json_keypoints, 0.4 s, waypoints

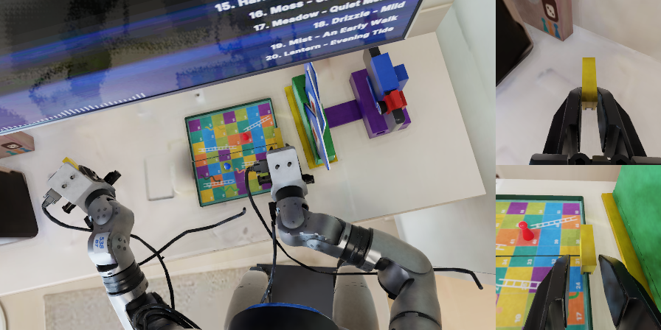R 337 34 27, 86 19 -48, 22 -98 1, 25. L 287 416 50, 57 66 -48, 76 -65 -1, 12. Camera 156 -6 850, 18 12 -98, 3 -99 -12
{"right": {"points": [233.6, 10.7, 84.1, 331.5, 55.5, 26.6, 341.5, 11.7, 27.0]}, "left": {"points": [219.0, 336.5, 108.3, 299.4, 405.9, 50.3, 275.4, 426.6, 50.4]}}

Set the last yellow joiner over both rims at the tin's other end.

{"right": {"points": [191.2, 0.5, 108.9, 288.2, 49.4, 53.1, 299.8, 4.9, 53.1]}, "left": {"points": [207.5, 255.5, 120.1, 301.5, 301.8, 60.9, 291.1, 318.9, 61.0]}}
